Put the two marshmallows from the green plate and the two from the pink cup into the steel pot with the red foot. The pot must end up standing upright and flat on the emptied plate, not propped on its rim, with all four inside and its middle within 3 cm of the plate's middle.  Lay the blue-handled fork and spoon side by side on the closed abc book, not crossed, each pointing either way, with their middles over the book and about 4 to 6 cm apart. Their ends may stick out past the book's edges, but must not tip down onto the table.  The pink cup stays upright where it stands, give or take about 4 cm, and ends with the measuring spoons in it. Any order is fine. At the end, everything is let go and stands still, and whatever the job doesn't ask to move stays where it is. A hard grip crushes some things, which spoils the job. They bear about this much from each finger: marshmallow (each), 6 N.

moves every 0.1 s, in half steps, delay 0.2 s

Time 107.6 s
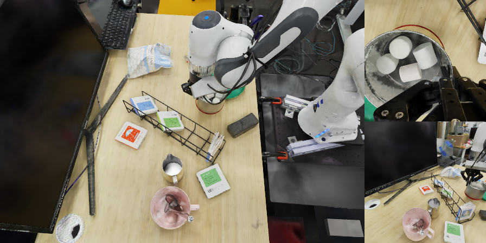C564 R515691367500600501405500469008e606552351

R565486576497494497493
R565494573497494497493
R563500570496494499493
R558512569497494500493
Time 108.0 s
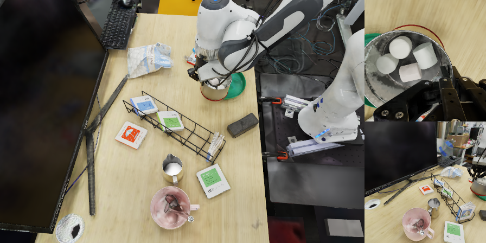C564 R522688381499600501404500471008e611551353

R553518563497494500493
R543522554499494501493
R531520539499494501493
R518526524497494503493
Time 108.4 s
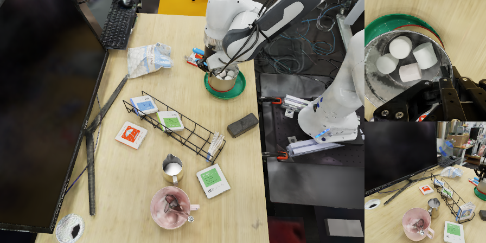C564 R530691393501600501404501471008e612551356

R510532513497494503493
R504536504497494503493
R501536501
R500528500
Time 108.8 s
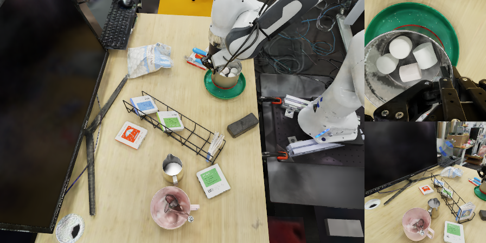C564 R533693398500600501405500470008e612551357

R499524499
R497522497
R497522497
R497522497
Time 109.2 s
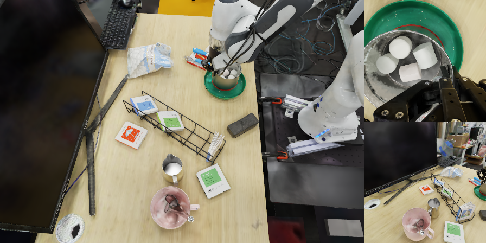C564 R534697398500600502405501469008e609552357

R496522496
R496516496496498501527
R494512494496498501527
R494508494496498501525
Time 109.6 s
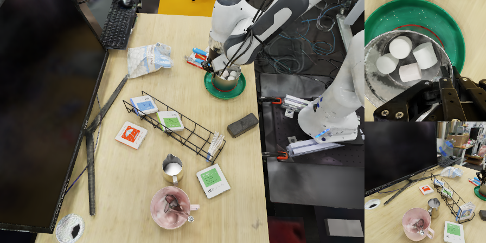C564 R534699398500600501405501469008e607552358

R494508494496498501515
R494508494496498501506
R494508494
R494508494
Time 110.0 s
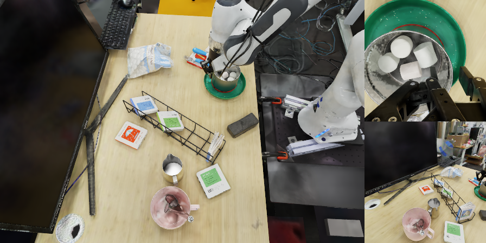C564 R534700398500600501405500470035e606553358

R496508496
R496506499
R499504501
hold
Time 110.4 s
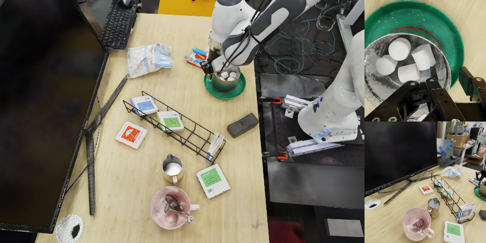C564 R534700397499600500405499469034e606553358

hold
hold
R500470500
R500442500
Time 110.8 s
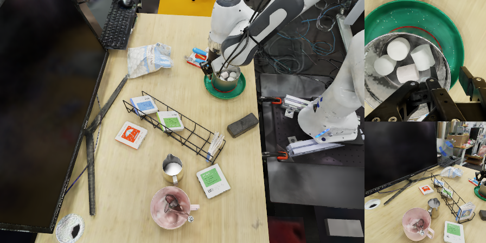C564 R533701398500600500405500469034e605553358

R503396497500500500540
R510358496500500497540
R517352497501502499540
R523362497501504499540
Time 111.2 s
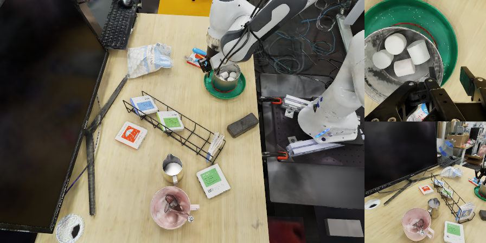C564 R531695398499600499405499467042e609552357

R527406498503504497532
R527448498503504497523
R525478500503504494514
R525494500504504493505
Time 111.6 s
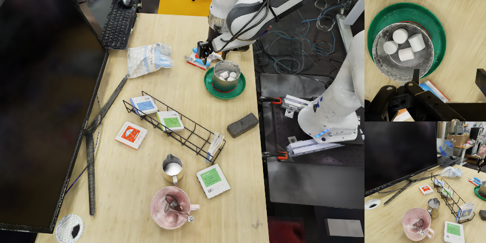C564 R530677398497600498406497466079e622549355

R525498500504504493500
R523498500504504493500
R518496499503504494500
R514494497
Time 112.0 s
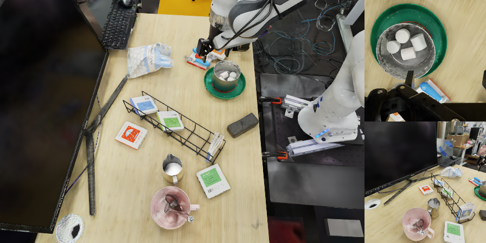C564 R531676398498600499406498467088e624548355

R508494497
R506496497
R503498497
hold
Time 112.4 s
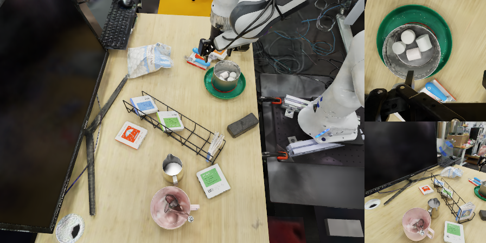C564 R533676398500600500405500468088e625548355

hold
hold
hold
hold
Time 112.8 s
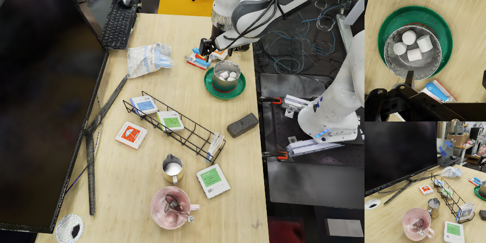C564 R534675398500600500405500468088e626548355

hold
hold
hold
hold
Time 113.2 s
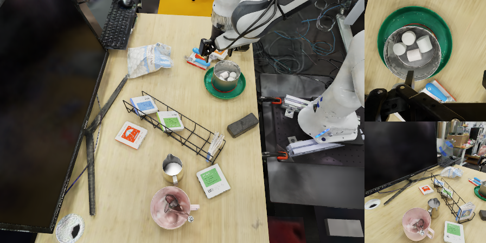C564 R534675398500600500405500468088e626548355

hold
hold
hold
hold
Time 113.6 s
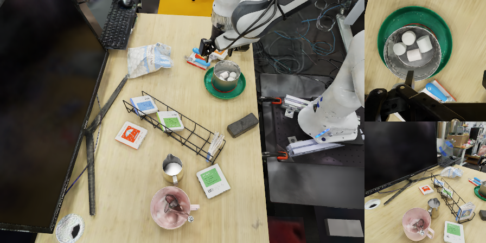C564 R534675398500600500405500468088e626548355

hold
hold
hold
hold
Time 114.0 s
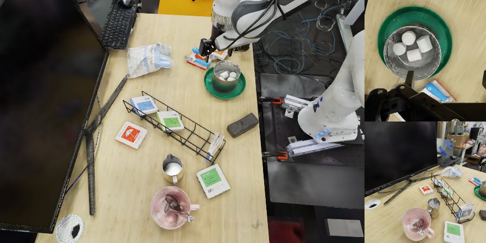C564 R534675398500600500405500468088e626548355

done
